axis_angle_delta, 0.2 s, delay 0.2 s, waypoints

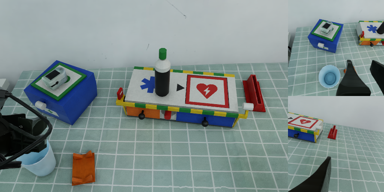R 170 -309 154, 95 -7 -30, -2 -99 17, 100. L 258 237 218, 78 -18 -60, -21 -98 3, 36. Camera 10 22 557, 66 3 -75, 0 -100 -4

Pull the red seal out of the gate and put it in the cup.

left position: 7.4 -4.5 -0.9; rotation: 0.25 0.87 -0.42 9.3; gripper: 3.6
